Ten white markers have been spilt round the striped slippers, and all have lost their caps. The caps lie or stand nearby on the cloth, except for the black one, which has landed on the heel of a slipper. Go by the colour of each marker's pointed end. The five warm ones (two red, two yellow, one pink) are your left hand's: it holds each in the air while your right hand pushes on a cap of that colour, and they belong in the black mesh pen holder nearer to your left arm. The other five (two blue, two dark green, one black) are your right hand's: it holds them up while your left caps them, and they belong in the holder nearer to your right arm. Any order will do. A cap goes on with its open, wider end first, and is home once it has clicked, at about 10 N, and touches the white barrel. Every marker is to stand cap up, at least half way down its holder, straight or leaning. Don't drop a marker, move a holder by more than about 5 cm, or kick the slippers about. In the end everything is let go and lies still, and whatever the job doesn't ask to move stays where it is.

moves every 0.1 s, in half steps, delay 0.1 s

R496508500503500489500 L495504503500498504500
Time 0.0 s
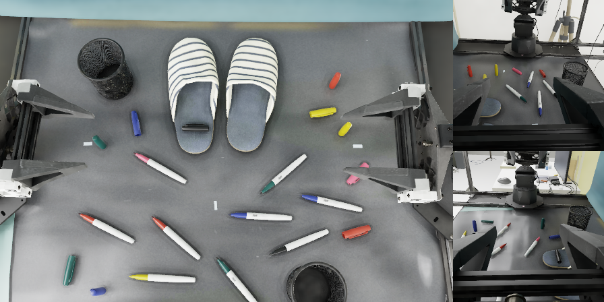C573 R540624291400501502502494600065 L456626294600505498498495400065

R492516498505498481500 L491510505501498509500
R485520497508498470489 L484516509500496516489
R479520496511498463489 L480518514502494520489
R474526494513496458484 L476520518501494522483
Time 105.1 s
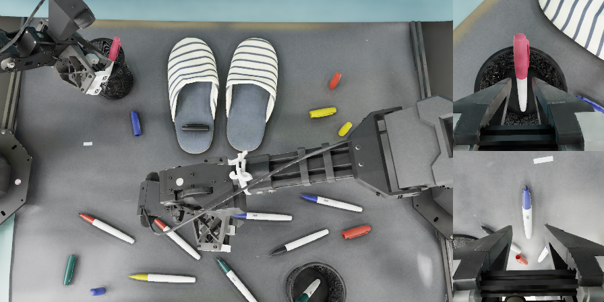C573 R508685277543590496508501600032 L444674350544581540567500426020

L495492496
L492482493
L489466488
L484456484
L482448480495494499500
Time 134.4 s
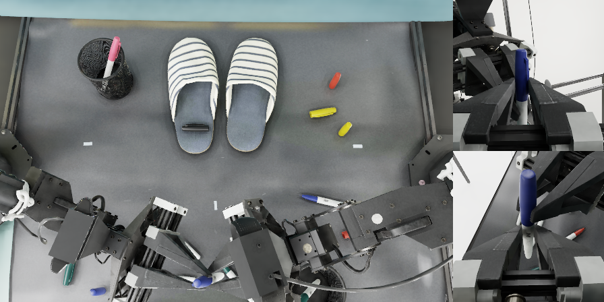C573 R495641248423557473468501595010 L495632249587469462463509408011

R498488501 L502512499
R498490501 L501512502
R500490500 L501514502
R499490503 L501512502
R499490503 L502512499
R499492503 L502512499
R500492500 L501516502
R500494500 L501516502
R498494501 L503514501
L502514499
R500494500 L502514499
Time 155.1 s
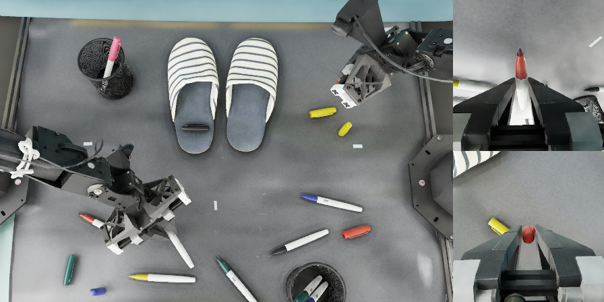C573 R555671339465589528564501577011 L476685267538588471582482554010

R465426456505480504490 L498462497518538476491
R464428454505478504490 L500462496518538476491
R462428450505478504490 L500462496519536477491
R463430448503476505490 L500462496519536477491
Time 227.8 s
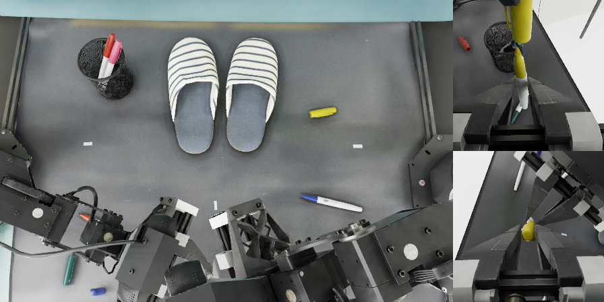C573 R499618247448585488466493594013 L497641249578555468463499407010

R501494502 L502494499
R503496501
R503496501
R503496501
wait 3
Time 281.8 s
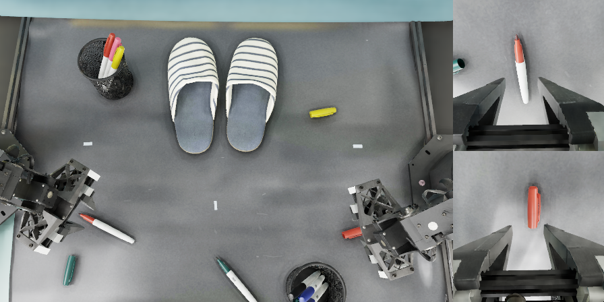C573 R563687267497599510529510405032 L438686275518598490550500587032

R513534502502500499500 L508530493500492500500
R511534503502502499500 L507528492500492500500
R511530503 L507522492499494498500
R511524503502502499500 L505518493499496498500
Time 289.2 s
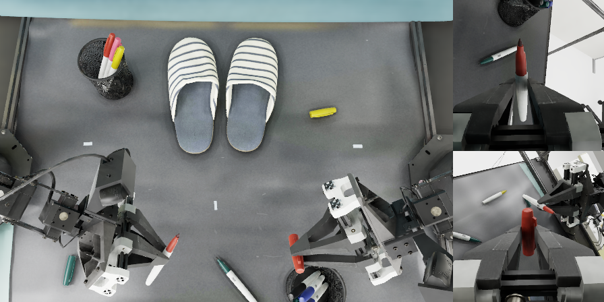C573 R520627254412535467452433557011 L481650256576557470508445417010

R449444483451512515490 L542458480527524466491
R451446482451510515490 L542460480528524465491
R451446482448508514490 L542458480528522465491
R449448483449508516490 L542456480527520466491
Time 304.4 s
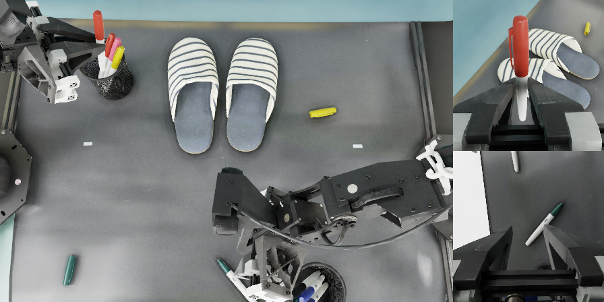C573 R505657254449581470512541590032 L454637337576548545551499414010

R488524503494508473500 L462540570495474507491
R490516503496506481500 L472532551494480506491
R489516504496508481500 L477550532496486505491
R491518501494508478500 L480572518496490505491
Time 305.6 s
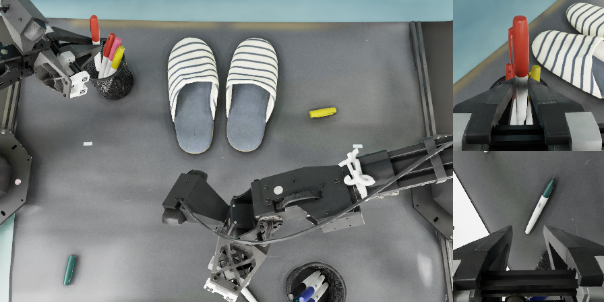C573 R503668253479593468540538584032 L444660350565551556566499425010

R492506502497506488500 L494536494
R492506502497506488500 L494536497
R493506504498506489500 L494534494
R495504503498504492500 L494530494
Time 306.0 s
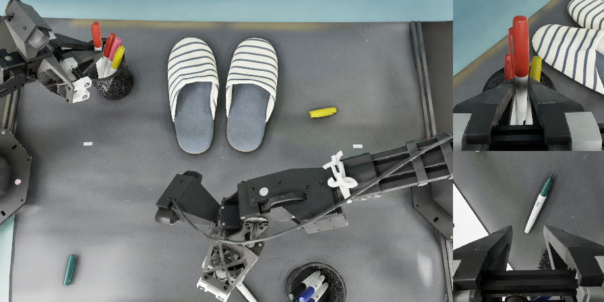C573 R503670253485594468545535582032 L444665349565551556566499425010

R494504501498504492500 L494530494
R494502501497506490500 L494530494
R494500501498504492500 L494528494
R495498503 L495520496
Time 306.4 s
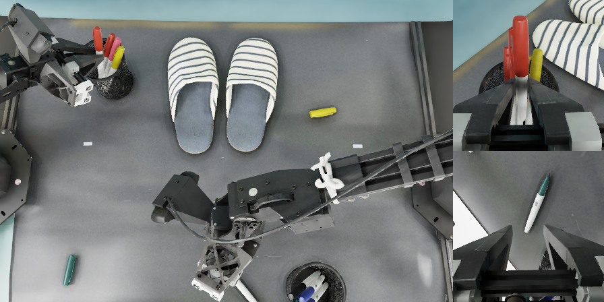C573 R502672253490594468549533581032 L443667349565551556566499425010

R495494503 L496516498
R497494502 L496514498
R495492503 L495514496
R497494502 L495512496
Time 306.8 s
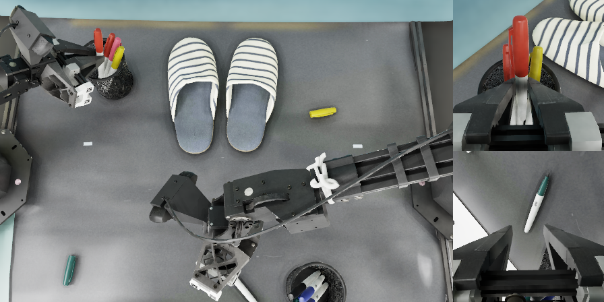C573 R502672253491594468550532580032 L443668349565551556566499424010

R498494501 L495514496
R498496501 L498510497
L498508497
hold
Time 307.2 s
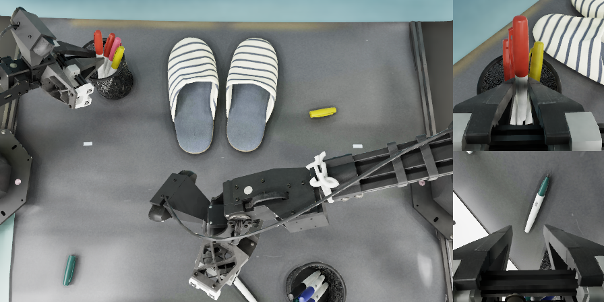C573 R502672253491594467550533580032 L443670349564552556566499425010

hold
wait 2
L500500500501500502514
L500500500501500502512
L502500499500500500509
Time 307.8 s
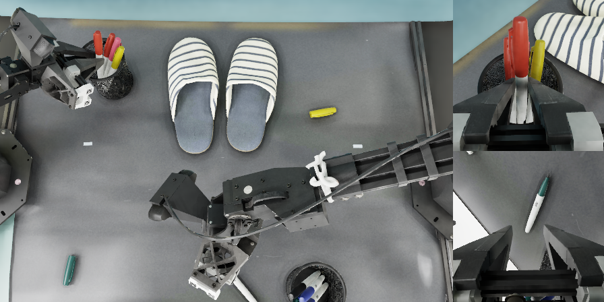C573 R502672253491594467550533580032 L442670349564552556566499425015

hold
hold
hold
L495492496
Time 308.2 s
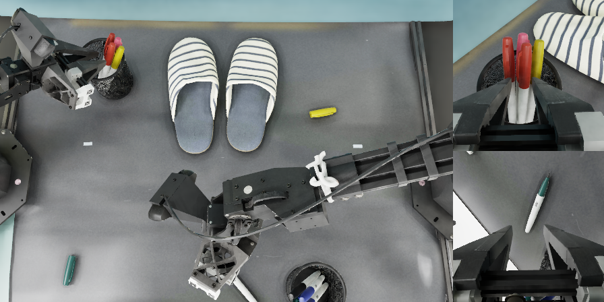C573 R502672253491594467550533580032 L443670349564552556566499425020

L491486492
L481476483
L475466477
L470464471501504509500
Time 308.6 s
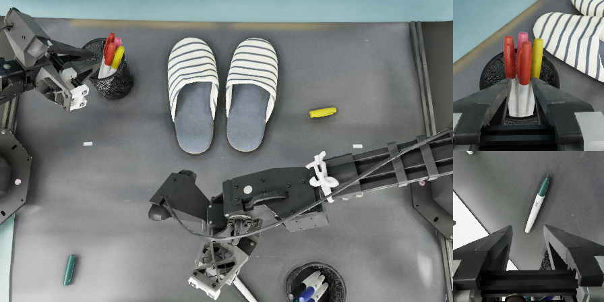C573 R502672253491594467550533580032 L440666346564552556566499425020

L469462467498508517500
L470466460498514524505
L476464458498520529505
L483468454501524530508
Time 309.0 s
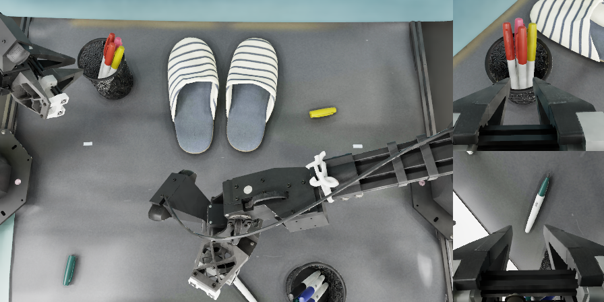C573 R502672253491594467550533580032 L434663340561561551562505421023

L487472450500528528505
L492476447501532525506
L494480446500532523500
L497484444500534521500
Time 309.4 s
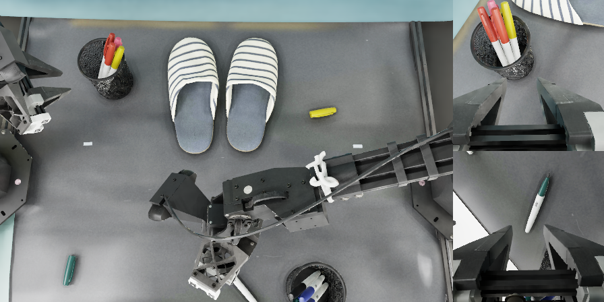C573 R502672253491594467550533580032 L431660330557571541545515412030

L499486443499536519500
L501488442501538518500
L501488442500536516500
L501490442502538515500
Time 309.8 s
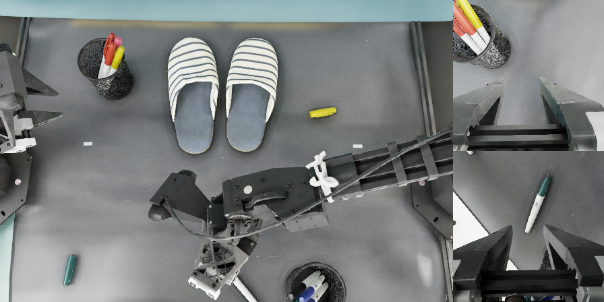C573 R502672253491594467550533580032 L430660320555579528523518404032

L501492442504540514500
L502492443504542511500
L504494442504544511500
L504496442504544511500
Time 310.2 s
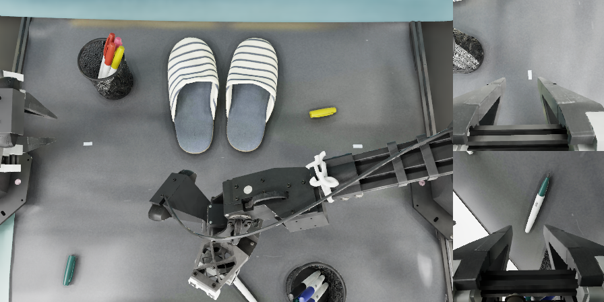C573 R502672253491594467550533580032 L429661309552584516496521402032

L504496440504544511500
L504498440504544511500
L505498441504546511500
L505500441504546511500
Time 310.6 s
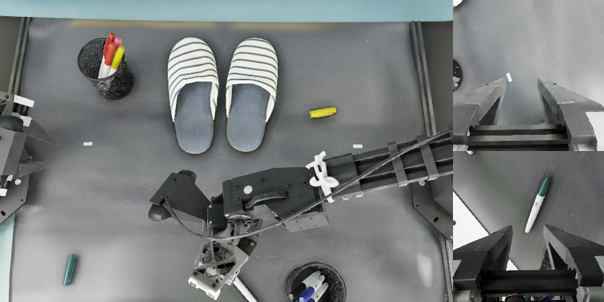C573 R502672253491594467550533580032 L428663297548588503464522409032

L504502440503544510500
L506502439503544510500
L504504440506544510500
L506504439506544510500
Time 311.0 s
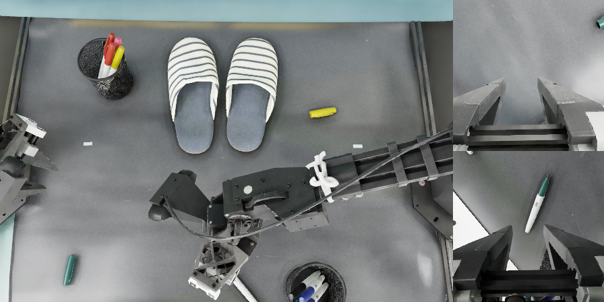C573 R502672253491594467550533580032 L428665287541591493440521423032

L506504439508544509500
R499502498500502496500 L508506438507544508500
R499506498498506489500 L508506438507542508500
R500516500499508482500 L509508439508540509500
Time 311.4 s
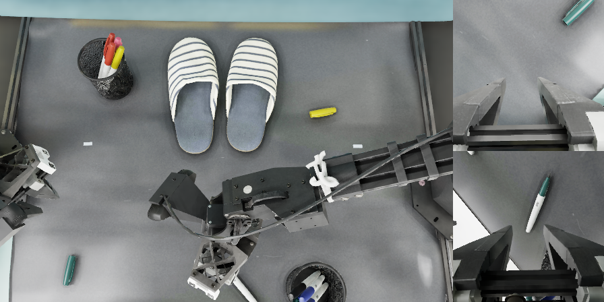C573 R501671253491594467551533579032 L428667278533594488422520441032

R500530500499510475500 L508510438508540509500
R500536500499512470500 L508512438508540509500
R500538500501512469500 L506512439510538510500
R502538499501512469500 L508512438510538510500
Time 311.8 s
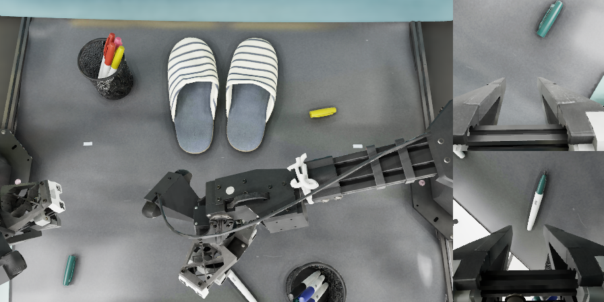C573 R501674253502594467561525575032 L428671267522597487407516466032

R502538499502512471500 L508514438510538510500
R502536499500512472500 L510518441510536510500
R502534499501510474500 L508518447510532510500
R503526501501506481500 L507512461506522506500
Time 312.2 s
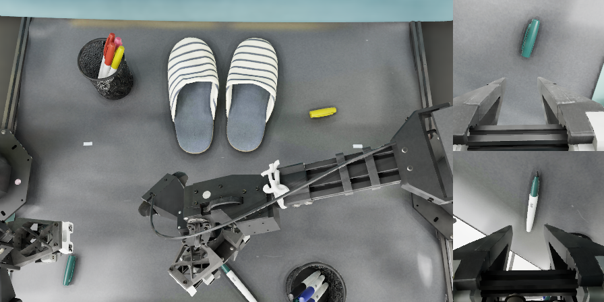C573 R501678253513594467569516571032 L428675258513599491402511487032

R504524500502506483500 L505512469506518506500
R505522497502506483500 L507512473506518506500
R506522499502506483500 L507510475507516508500
R504520500501506486500 L506508478506514506500
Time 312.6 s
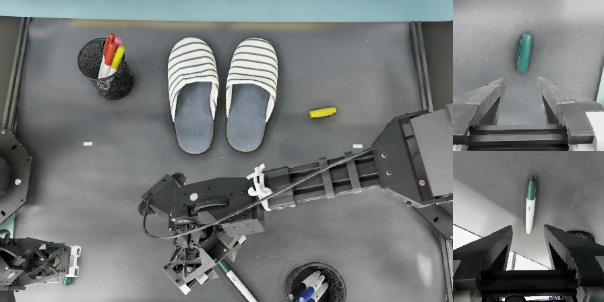C573 R501681253520592467573508568032 L428679253506600495400506501032

R504516500500504488500 L504502484504508502500
R504514500501504490500 L505502485504508502500
R507516500503504489500 L505504488505510504500
R506516499502504487500 L506506490505510504500
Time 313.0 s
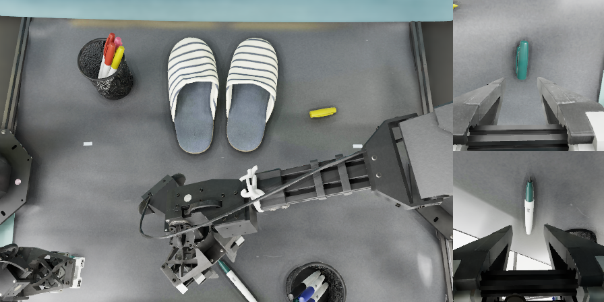C573 R501682253523592467575505566032 L428681252503600498400503505032

R504516500502504487500 L506508490505510504500
R504514500501502490500 L507502492502506503500
R507512500500500493500 L507496492
R506510499 L506492494
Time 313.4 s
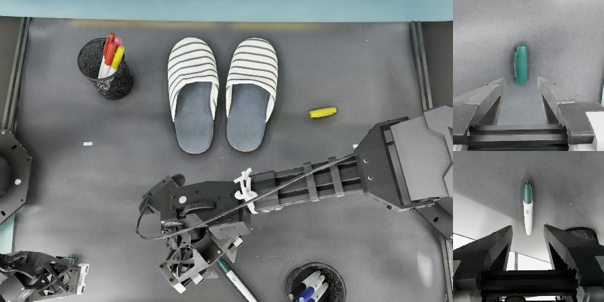C573 R501683253526591467576502565032 L428683251500600501401500510032

R506510499 L507492496
R506508499 L506492494
R505510501 L506492494
R506508499 L504494495
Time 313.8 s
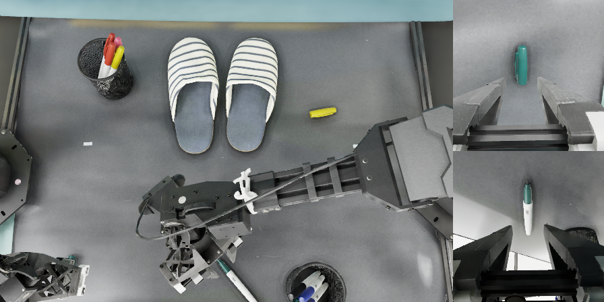C573 R501683253527591467576501565032 L428683251500600501401500511032

R503506498 L503496498
hold
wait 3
R507520492 L498518508500502500500
R513536486 L495534512
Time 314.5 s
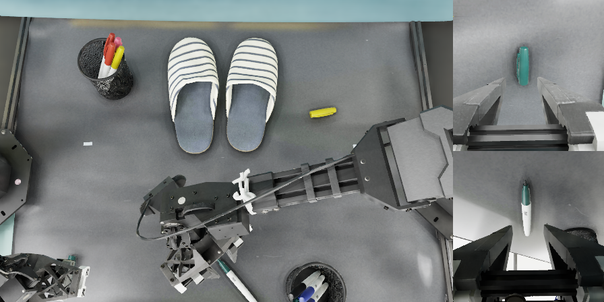C573 R502684253528590467576500565032 L429682250501600500401501511032

R514538485500502500500 L493538516500502500500
R517536481 L493540516503504501500
R516530479 L492540514
R517528481 L491538512
